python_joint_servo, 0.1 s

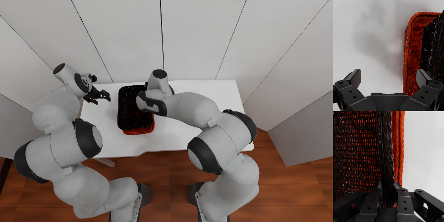R joints 25 17 7 -118 16 139 -30, 502 104 180, -3 24 -97, 9 -97 -24, 10. L joints 16 9 5 -119 -18 122 -18, 530 396 216, 1 -27 -96, 7 -96 27, 85. Camera 8 -12 1117, 44 1 -90, -1 -100 -2
right.servo_j([0.444, 0.289, 0.116, -2.056, 0.285, 2.429, -0.527])
right.gripper.move(0.010)
left.servo_j([0.279, 0.161, 0.079, -2.082, -0.323, 2.130, -0.306])
left.gripper.move(0.085)

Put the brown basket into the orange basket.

right.servo_j([0.437, 0.349, 0.117, -2.048, 0.293, 2.480, -0.544])
right.gripper.move(0.000)
